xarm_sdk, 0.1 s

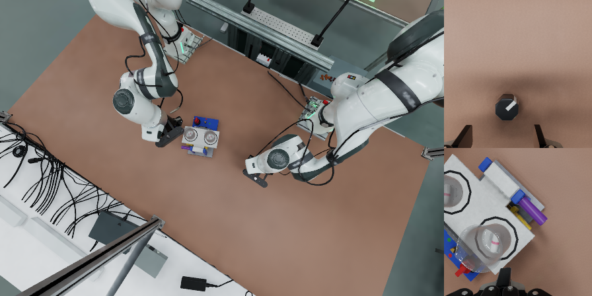R 503 -115 196, -13 12 -98, 89 -42 -17, 2. L 437 325 86, 0 0 -100, -6 -100 0, 64. Camera 594 201 971, -16 -10 -98, -51 86 -1
right.set_servo_cartesian([502.6, -114.9, 195.8, -170.2, -3.0, 64.0])
right.set_gripper_position(19)
left.set_servo_cartesian([437.0, 324.6, 85.9, 179.7, -0.3, -3.2])
left.set_gripper_position(614)

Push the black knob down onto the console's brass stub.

right.set_servo_cartesian([520.5, -160.4, 170.1, -163.0, -11.6, 76.2])
right.set_gripper_position(15)
left.set_servo_cartesian([442.1, 324.0, 59.2, 179.9, 0.2, -3.6])
left.set_gripper_position(615)
